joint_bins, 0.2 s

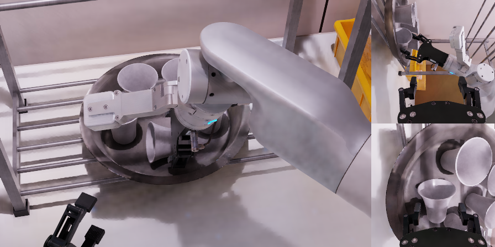R joints 80 3 -76 -46 -6 42 60, 641 -4 101, 42 15 -90, 91 -10 41, 63. L joints 11 14 -3 -119 -115 29 21, 469 126 182, 82 -57 1, -1 1 100, 69. Camera 116 76 782, 62 -12 -78, -18 -98 0

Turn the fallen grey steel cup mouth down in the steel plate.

126 124 128 136 128 123 125 229 128 128 128 128 128 128 128 255
